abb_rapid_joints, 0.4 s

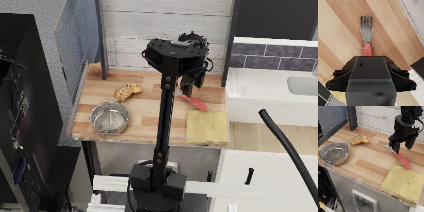R joints -11 20 16 6 51 -68, 333 -61 53, 3 -1 -100, 81 -59 3, 41. Camera -436 -39 854, 66 6 -75, 9 -100 0
MoveAbsJ [-10.7,19.7,16.1,5.8,51.4,-68.4], vmax, fine, tool0;
g_MoveTo 40.8;

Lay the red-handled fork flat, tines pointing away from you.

MoveAbsJ [-10.6,20.5,16.3,6.1,52.2,-69.3], vmax, fine, tool0;
g_MoveTo 40.1;
